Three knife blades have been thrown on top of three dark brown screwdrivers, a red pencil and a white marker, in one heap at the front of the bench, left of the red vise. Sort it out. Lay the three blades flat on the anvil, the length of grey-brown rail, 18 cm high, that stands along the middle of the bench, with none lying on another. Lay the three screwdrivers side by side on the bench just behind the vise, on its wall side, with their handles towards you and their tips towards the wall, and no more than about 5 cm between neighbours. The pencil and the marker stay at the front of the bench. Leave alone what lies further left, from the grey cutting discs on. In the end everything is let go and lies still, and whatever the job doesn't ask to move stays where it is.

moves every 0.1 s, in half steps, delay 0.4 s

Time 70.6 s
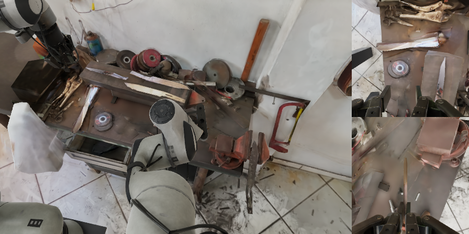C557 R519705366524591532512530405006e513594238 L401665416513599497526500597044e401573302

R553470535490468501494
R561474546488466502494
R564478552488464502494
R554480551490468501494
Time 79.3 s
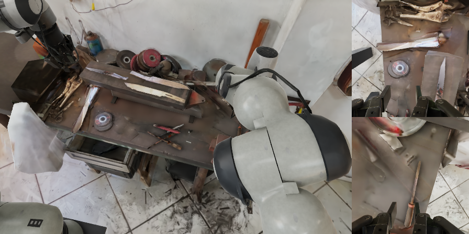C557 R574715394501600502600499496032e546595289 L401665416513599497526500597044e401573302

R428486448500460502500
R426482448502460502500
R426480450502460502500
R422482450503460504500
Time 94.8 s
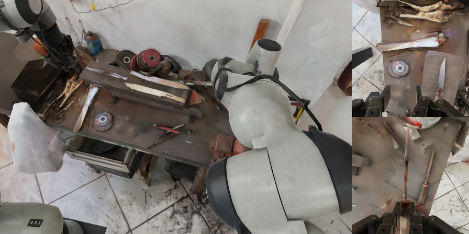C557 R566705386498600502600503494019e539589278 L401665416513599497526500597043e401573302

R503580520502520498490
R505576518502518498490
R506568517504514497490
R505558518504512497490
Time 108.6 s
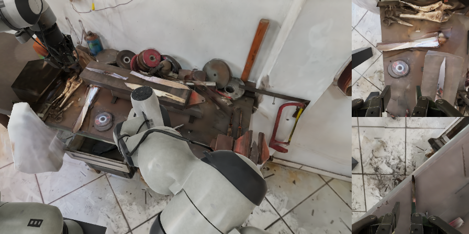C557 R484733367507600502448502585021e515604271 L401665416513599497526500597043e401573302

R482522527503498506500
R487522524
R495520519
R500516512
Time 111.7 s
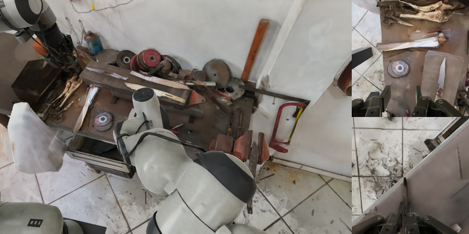C557 R482737369505600502448500585006e513608273 L401665416513599497526500597043e401573302

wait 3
R514498496
R529496490
R540496482
R547496475
R544492471
R542490466
R534478469
R528466472
R524438482
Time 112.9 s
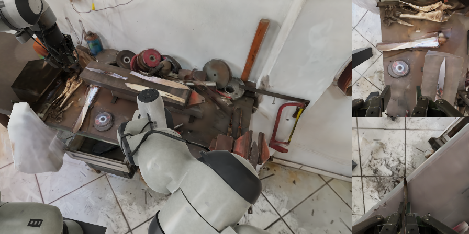C557 R488737366505600501448502585006e515605271 L401665416513599497526500597043e401573302

R521414491506498499494
R524400499506512499494
R528394500506526497494e525446452
R544402500504542497494e526452454
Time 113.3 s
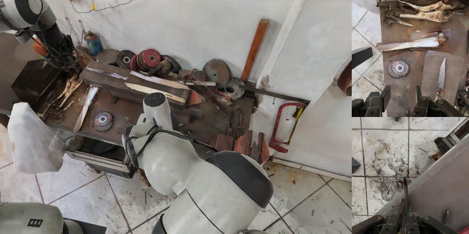C557 R491736361504600500448502585006e517600269 L401665416513599497526500597043e401573302

R557412500503552495494
R571428500503556495494
R581440501503556495494
R587446500503556495494
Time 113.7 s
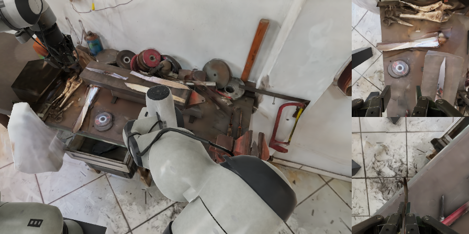C557 R493723360502600502453499588006e521593264 L401665416513599497526500597043e401573302

R589448499503558495494
R587448500504558497494
R585446500504558497494
R583446500504556497494
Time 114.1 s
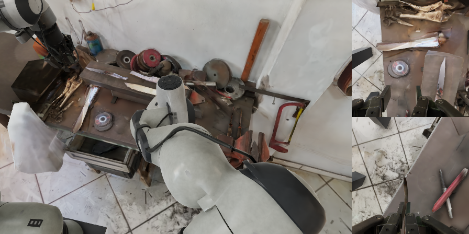C557 R502713361502600502478499598006e525587259 L401665416513599497526500597043e401573302

R581446503504556497494
R580448509504556497494
R581450517504558497494
R579456531504558497494
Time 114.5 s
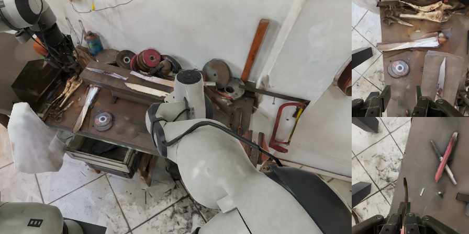C557 R515708360502600502506498600006e530583257 L401665416513599497526500597043e401573302

R579462543504558497494
R571470561504558497494e475524524
R563478574504558497494e463536540
R555482591504560497494
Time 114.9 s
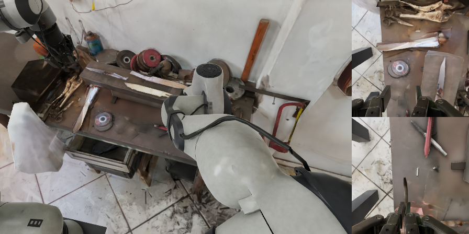C557 R527703361501600501533499594006e534580255 L401665416513599497526500597043e401573302

R553490606503560493494
R550500612503560490494
R551508614502558486494
R551514614502558486494
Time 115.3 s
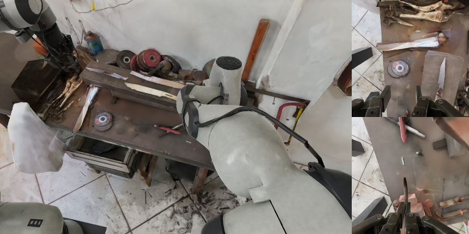C557 R537700365498600501558501582006e536580258 L401665416513599497526500597043e401573302

R551516614502558486494
R551516614500558488494
R551514614500558488494
R551514614501558490494
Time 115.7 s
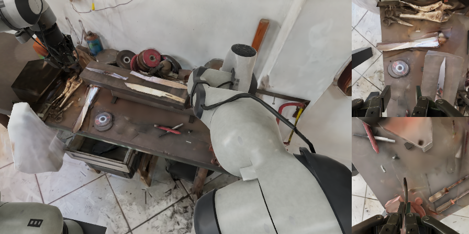C557 R545699376495600501578503562006e535584266 L401665416513599497526500597043e401573302

R548516612501558490494
R545530607499558490494
R543542603499556490494
R533564588499556490494
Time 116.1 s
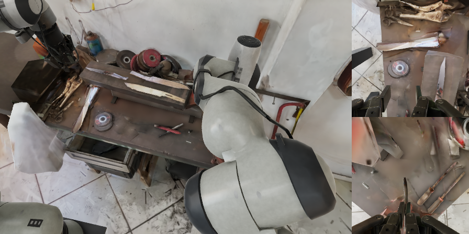C557 R552700387496600502593503538006e532592276 L401665416513599497526500597043e401573302

R527580577499556490494
R516594556499556492494
R508600543499556492494
R505600536499544492494e469598539
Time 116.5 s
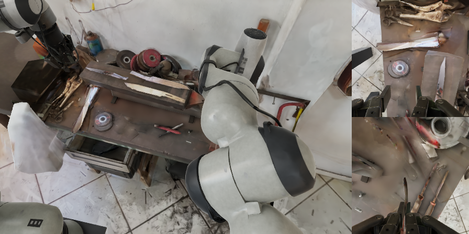C557 R559704400496600502600503507006e532601287 L401665416513599497526500597043e401573302

R505592536501532490494e472592532
R507582537503522490494
R509558537505514489494
R507548537505508489494
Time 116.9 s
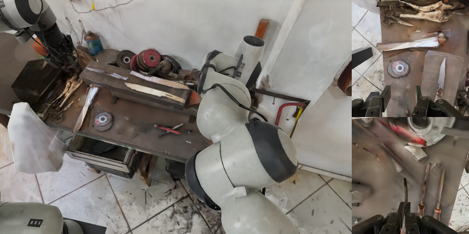C557 R561715402496600500598504483006e532609293 L401665416513599497526500597043e401573302

R507540537507506491494
R505536538507504491494
R507536535505504493494
R507534533505504491494
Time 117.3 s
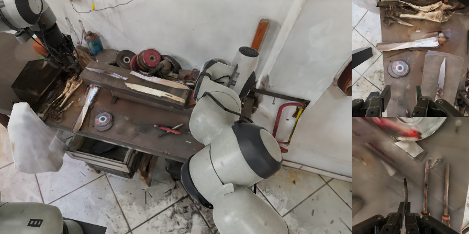C557 R561726402497600499596503473006e529616295 L401665416513599497526500597043e401573302

R509534535505504491494
R509532535505502491494
R507532535505502491494
R507532535505502491494
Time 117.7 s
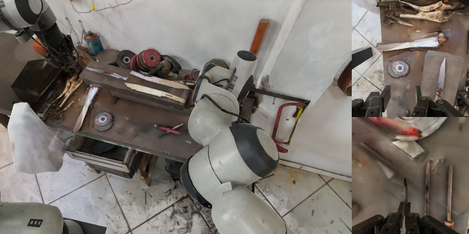C557 R560731402497600499596503472006e529619296 L401665416513599497526500597043e401573302

R507526535505502493494
R507520533507502493494
R507514533507502493494
R507512533505502491494
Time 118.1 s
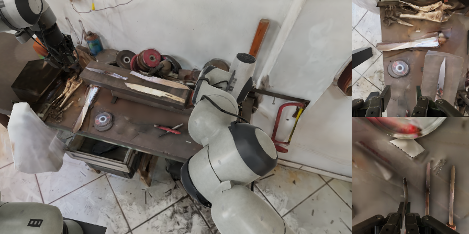C557 R561734402497600499596502472006e529620297 L401665416513599497526500597043e401573302

R506512531505502491494
R506512531505502491494
R508512527505502493494
R511512519503502493494
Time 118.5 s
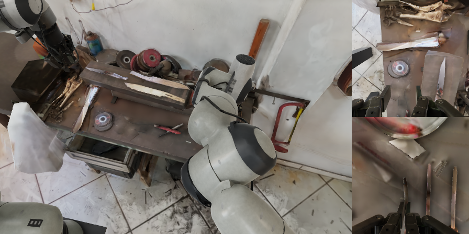C557 R561735403497600499596503472006e529621298 L401665416513599497526500597043e401573302

R512508510501502494494
R508502503
R504498499
R501498496
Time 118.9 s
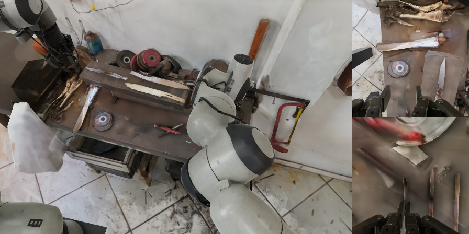C557 R560736406498600501596502472006e529623298 L401665416513599497526500597043e401573302

R499498494
R497498492
R497498492
R499498492
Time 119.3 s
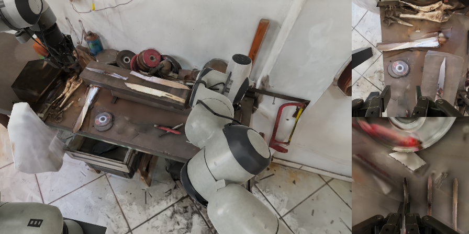C557 R562736407501600502596500471006e529626299 L401665416513599497526500597043e401573302

R497498492
R499498492
R499498492
R499498492
R499498492
R497498494
R497498494
R497498496
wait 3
